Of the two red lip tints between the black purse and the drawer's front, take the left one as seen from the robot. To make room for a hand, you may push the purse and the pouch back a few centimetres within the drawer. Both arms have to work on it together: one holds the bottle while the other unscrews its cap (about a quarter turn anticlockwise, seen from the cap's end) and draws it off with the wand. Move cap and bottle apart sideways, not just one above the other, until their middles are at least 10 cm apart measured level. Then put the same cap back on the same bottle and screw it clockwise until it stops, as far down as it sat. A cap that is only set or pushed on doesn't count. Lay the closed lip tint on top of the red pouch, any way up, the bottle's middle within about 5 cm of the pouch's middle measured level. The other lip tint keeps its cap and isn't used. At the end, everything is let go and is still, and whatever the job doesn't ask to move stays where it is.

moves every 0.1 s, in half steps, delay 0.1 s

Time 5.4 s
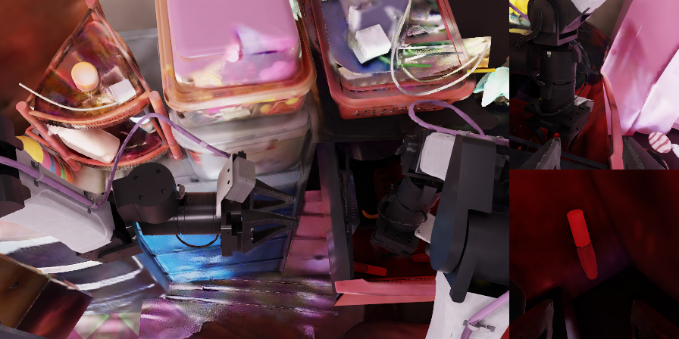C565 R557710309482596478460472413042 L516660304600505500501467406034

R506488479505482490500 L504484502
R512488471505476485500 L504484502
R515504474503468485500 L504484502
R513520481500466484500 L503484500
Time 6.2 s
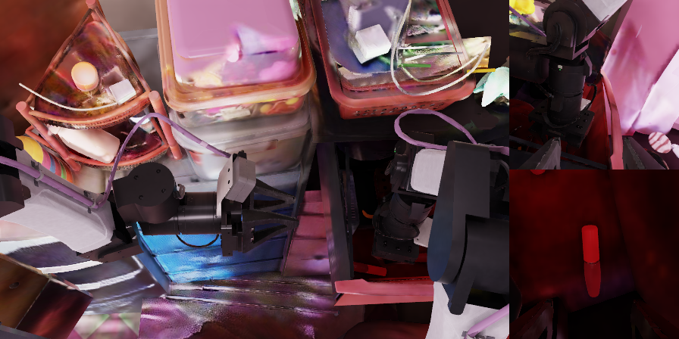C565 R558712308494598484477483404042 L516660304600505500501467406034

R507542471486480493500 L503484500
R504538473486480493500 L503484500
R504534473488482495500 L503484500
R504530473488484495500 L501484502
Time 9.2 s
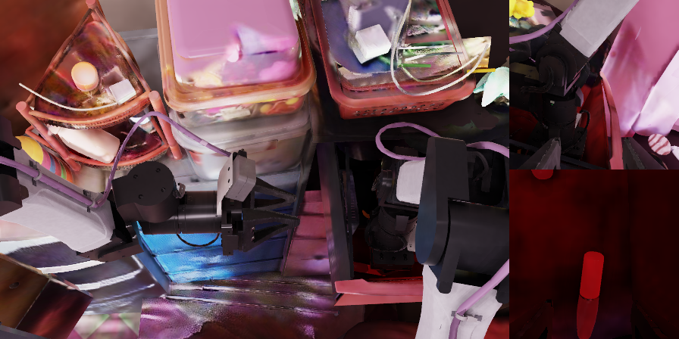C565 R559723306501598480492481402042 L516659304600504500501467406034

R500502487 L501494502
R499500493 L502494499
R500498494 L502494499
R500498494 L500494500
R500504497 L500494500
R499510498 L500494500
R500516500 L500494500
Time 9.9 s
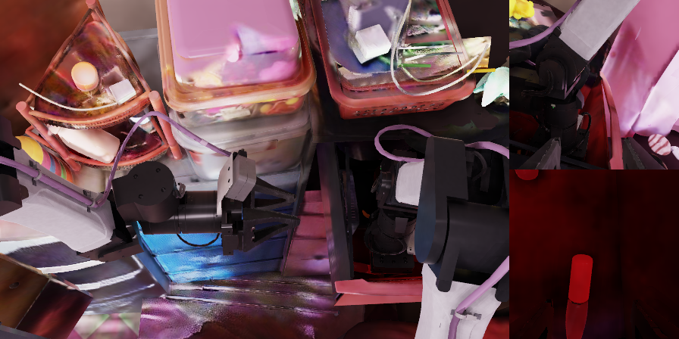C565 R559723305501598478493478403042 L516658304600504500501467406034

R498518504 L500494500
R499516511 L500494500
R501514520 L500494500
R503514521 L500494500
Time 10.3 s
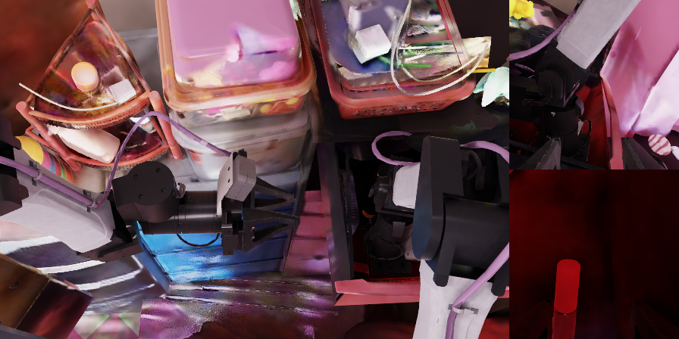C565 R558726302500597475493475403042 L516658304600504500501467406034

R503514521506500498500 L500494500
R503514519506500498500 L500496500
R504516517506500498500
R504516517506500498500
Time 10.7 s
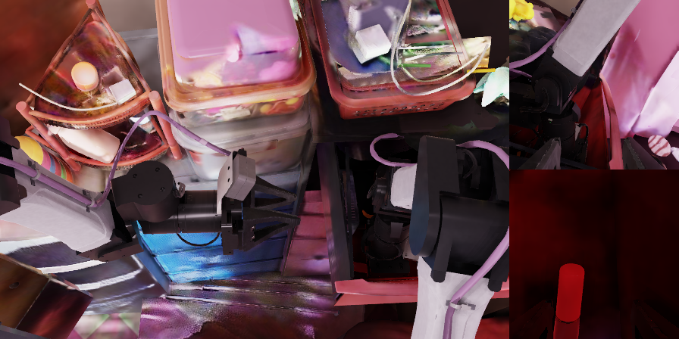C565 R558729303501597475494475403042 L516658304600504500501467406034

R504516517506500498490
R506516516506500498490
R506514516507500499494
R505516515507500499500
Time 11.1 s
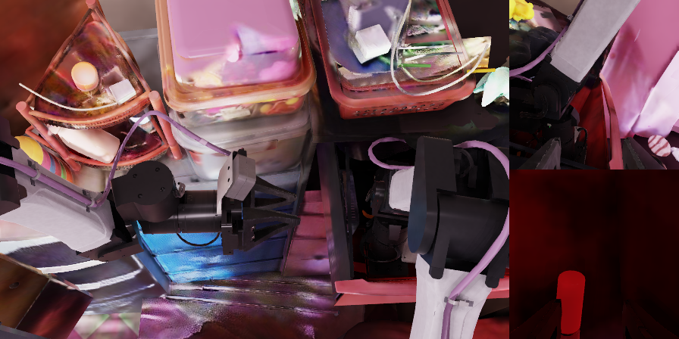C565 R558731303501597475494475403033 L516658304600504500501467406034

R505520509
R504522507
R504522505
R504520507
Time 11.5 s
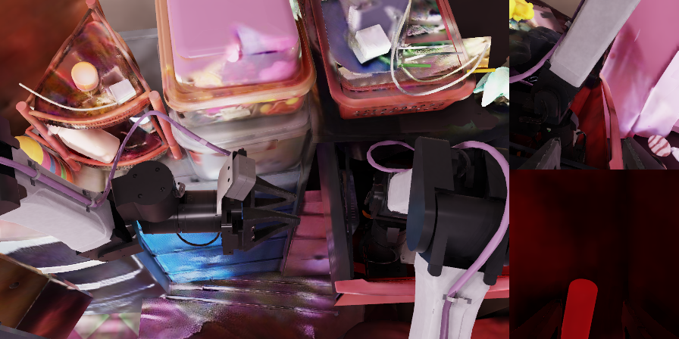C565 R558733303501597476494476403032 L516658304600504500501467406034

R503514510
R503510510
R500500500500500500500
hold
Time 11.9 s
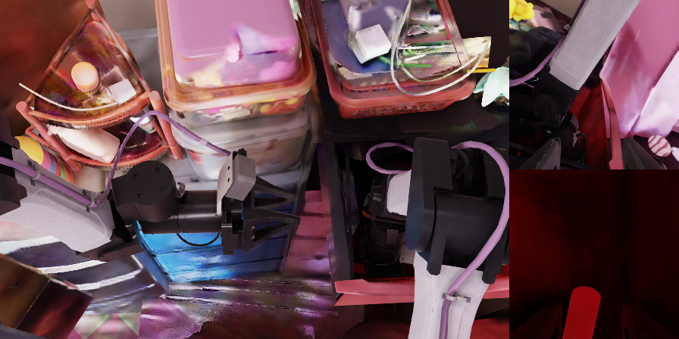C565 R558734302502597476494476403032 L516658304600504500501467406034

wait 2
R503494500
R504486502
R518482506506498500500
R533478511510496499500
R552478518516494500500
R567478529521492497500
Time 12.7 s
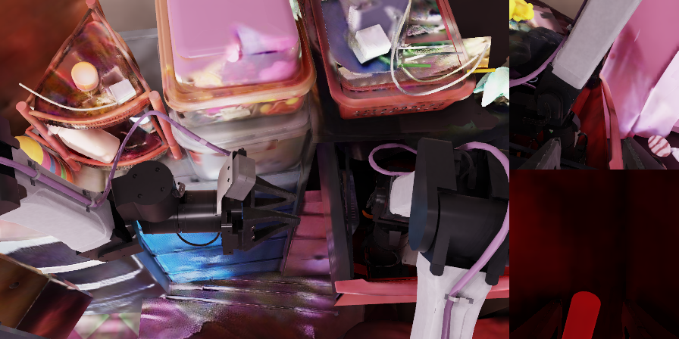C565 R560734302501597477496477403032 L516658304600503500501467406034

R562486529521492497500
R550494528519490497500
R532498522513492497500
R520500520509494498500
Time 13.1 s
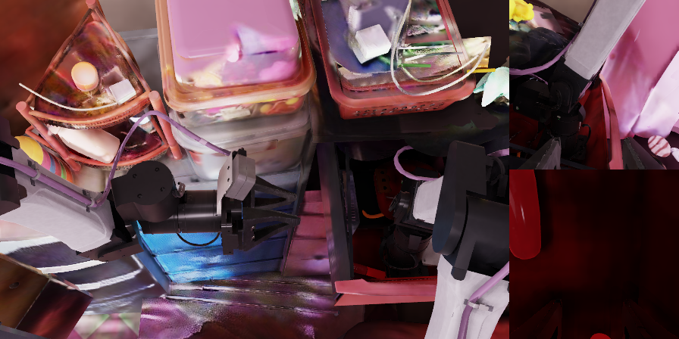C565 R568734304502599484498484401032 L516658304600503500501467406034

R513500518509498498468
R509500516507498499468
R510500515507500499488
R509498513506500498500
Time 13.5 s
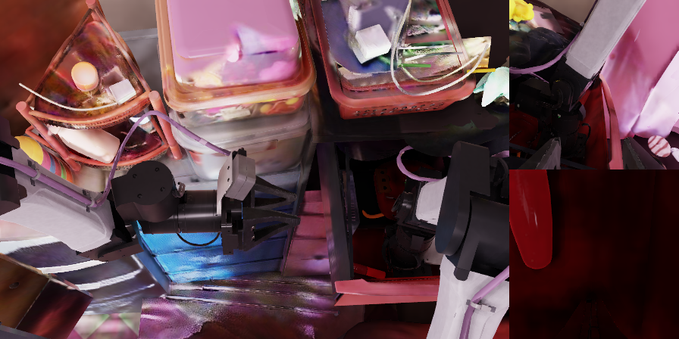C565 R569734305502599485501485401000 L516658304600503500501467406034

R509498513506502498500
R509498513506502498500
R509498513506502498524
R508496512506502498524
R508492512506502498525
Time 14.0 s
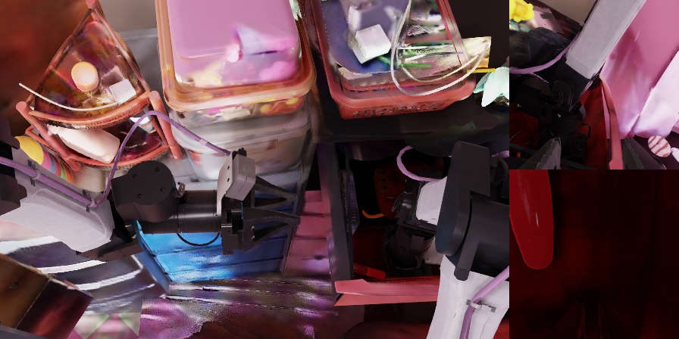C565 R569734305502599485501485401015 L516658304600503500501467406034

R508488512504502499509
R501490510504502499505
R496490511
R482490510505502496500
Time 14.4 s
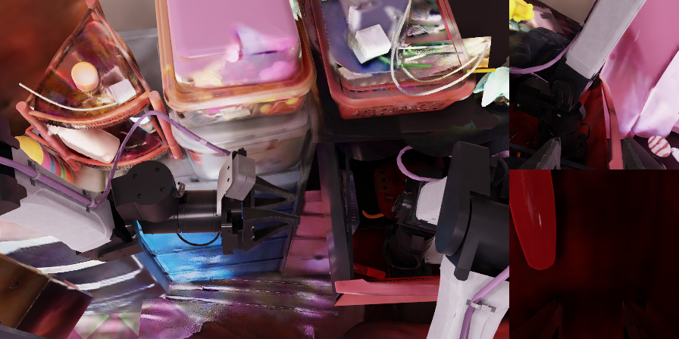C565 R569734305502599486501486401032 L516658304600503500501467406034

R472492511505502496500
R472492513506502495500
R475490516506502495500
R482488516506504495500
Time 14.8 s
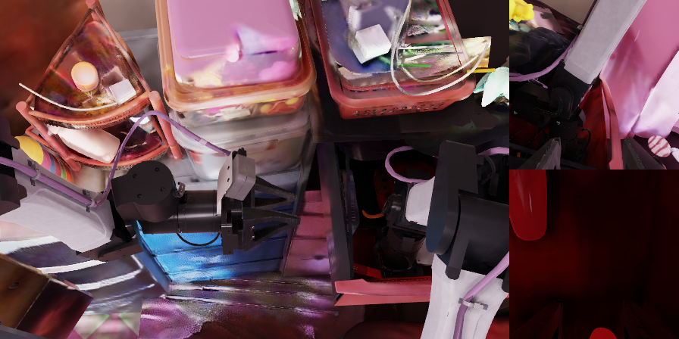C565 R565734304504599485502485401032 L516658304600503500501467406034

R482490516507504496500
R479490515506504498500
R479490515507504499500
R476490515508504501500
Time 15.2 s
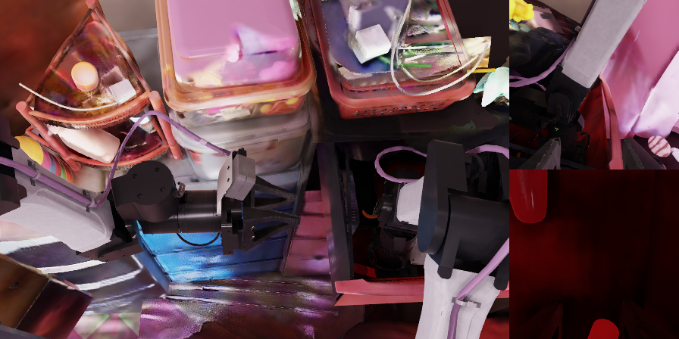C565 R563734304507599485501485401032 L516658304600503500501467406034

R478490514507504502500
R480490514507504502500
R483490514505502503500
R486490514505502503500
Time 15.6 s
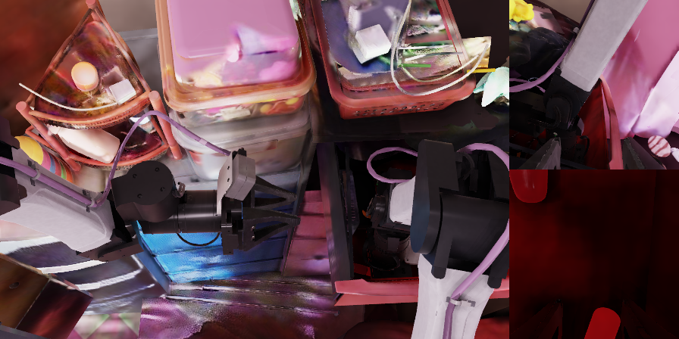C565 R561734305508599485501485401032 L516658304600503500501467406034

R488490513505504503500
R489490512505504503500
R490490513505504503500
R492490512505502503500
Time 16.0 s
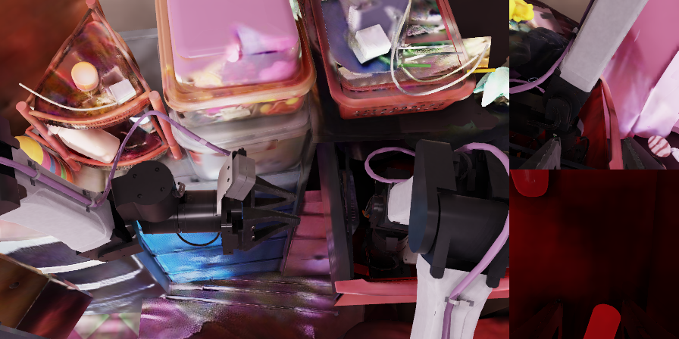C565 R561734305508599485501485401032 L516658304600503500501467406034

R492490512505502503500
R490490513505502503500
R492490512505502503500
R490490513505502503500
R492490512505502503500
R492490512505502503500
R492490512505502503500
R490490513505502503500
R490490513505502503500
R492490512505502503500
R492490512505502503500
R492492512505502503500
R492490512505502503500
R492490512505502503500
R492490512505502503500
R492490512505502503500
R492490512505502503500
R493492514505502503500
R496492514506502500500
R500492513
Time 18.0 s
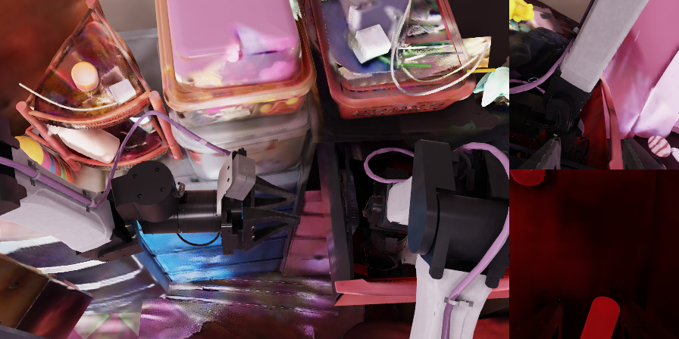C565 R560734305507599486500485401032 L516658304600503500501467406034

R501494510
R502494509
R503494510
R503484510
R502472512
R503452510503500500508
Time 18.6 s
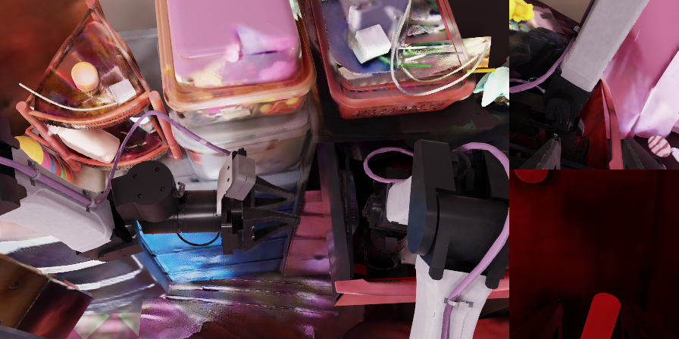C565 R560733305507599486500486401032 L516658304600503500501467406034

R502436506503500500508
R501438502500500500505
R500450494
R501472492
